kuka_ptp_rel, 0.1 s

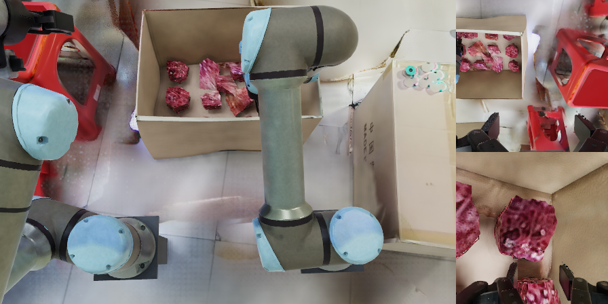R joints 93 -28 98 -134 -99 -89, 470 -147 110, -44 -18 -88, -89 -4 45, 53. L joints 72 -127 112 -103 -82 -16, 368 322 814, 48 0 -88, 0 100 -1, 88. Camera -47 4 1377, 29 -1 -96, -4 -100 0

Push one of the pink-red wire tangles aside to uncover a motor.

R: PTP_REL {A1 -0.05, A2 0.69, A3 -0.06, A4 -0.69, A5 -0.02, A6 -0.03}
R: GRIP(12.3)
